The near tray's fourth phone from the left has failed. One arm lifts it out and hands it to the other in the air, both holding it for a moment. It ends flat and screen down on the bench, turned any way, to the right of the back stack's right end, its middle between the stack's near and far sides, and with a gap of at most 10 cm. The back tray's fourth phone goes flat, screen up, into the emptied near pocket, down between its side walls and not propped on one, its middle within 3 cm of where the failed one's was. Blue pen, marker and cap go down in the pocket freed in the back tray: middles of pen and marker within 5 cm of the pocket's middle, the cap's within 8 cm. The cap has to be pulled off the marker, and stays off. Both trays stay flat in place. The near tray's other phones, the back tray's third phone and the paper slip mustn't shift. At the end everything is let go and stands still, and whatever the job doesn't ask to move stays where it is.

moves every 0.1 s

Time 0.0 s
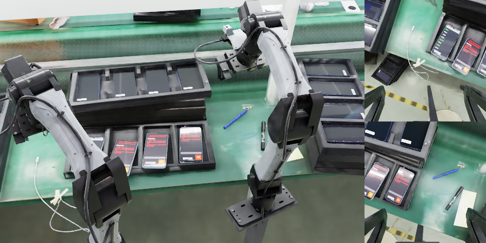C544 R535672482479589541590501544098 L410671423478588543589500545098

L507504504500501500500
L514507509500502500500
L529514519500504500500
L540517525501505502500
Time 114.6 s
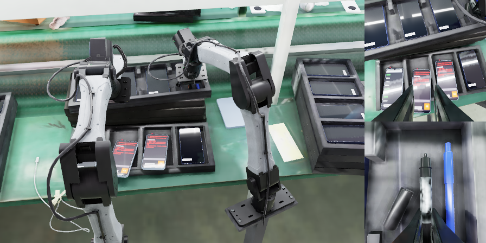C544 R503712524493587549599500514013 L450677465506577564600500490027

R500500500500500500514
R500500500500500500511
R500500500500500500506
hold
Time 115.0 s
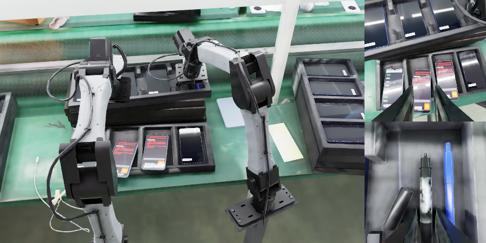C544 R503712524493587549599500514024 L450677465506577564600500490027

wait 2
R499498500
R499496501
R500488501
R499481501
R500469499
R501459497
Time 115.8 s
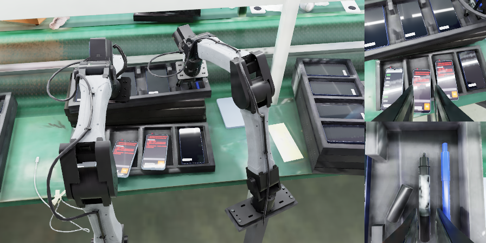C544 R503709522495588547599498514024 L450677465506577564600500490027

R509455488503499501500
R515452482505499502500
R525448473507498503500
R533448466508497504500
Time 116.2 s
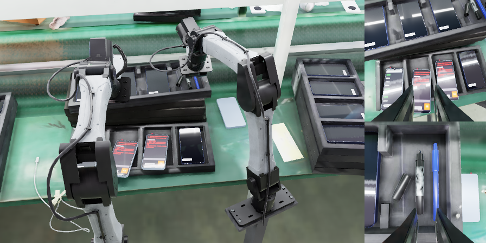C544 R507699517493587549599499515024 L450677465506577564600500490027

R541456461506497502500
R542464461504497501500
R539470462503496500500
R537471463504495501500
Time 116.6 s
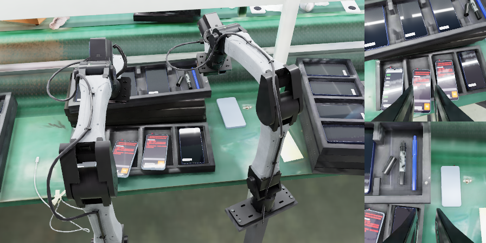C544 R521689505492585552599500516024 L450677465506577564600500490027

R529476470503496501500
R521480476503496501500
R510489485502496500500
R506495489
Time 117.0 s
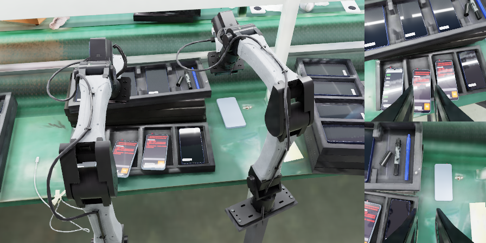C544 R527684500490583554598500519024 L450677465506577564600500490027

R504496492
R504495493
R504494493
R504494493
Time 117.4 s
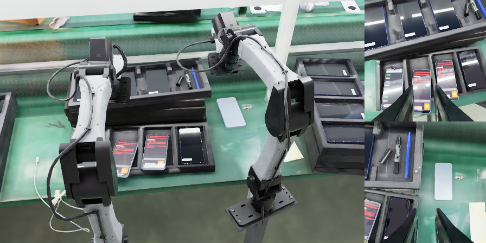C544 R527684499490584554598499520024 L450677465506577564600500490027

R503494494
R502496496
R501499498
hold
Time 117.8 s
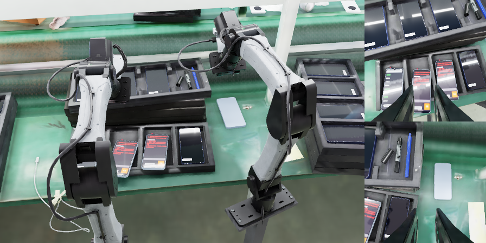C544 R528682498489583555598499520024 L450677465506577564600500490027

hold
hold
hold
hold
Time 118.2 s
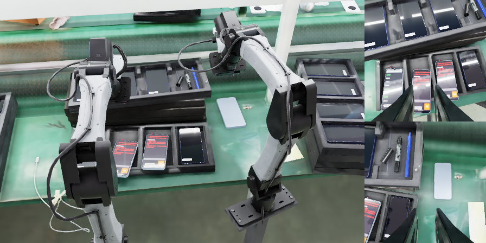C544 R528682498489583554598499520024 L450677465506577564600500490027

hold
hold
hold
hold
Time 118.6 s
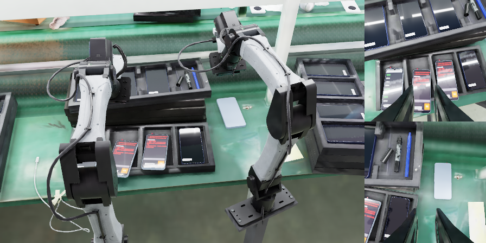C544 R528682498489583554598499520024 L450677465506577564600500490027

hold
hold
hold
hold
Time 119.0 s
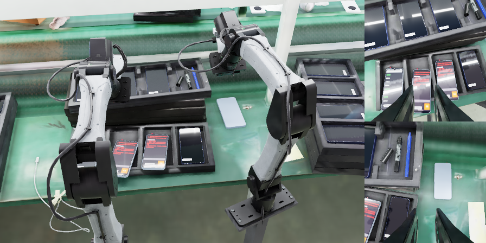C544 R528682498489583554598499520024 L450677465506577564600500490027

done
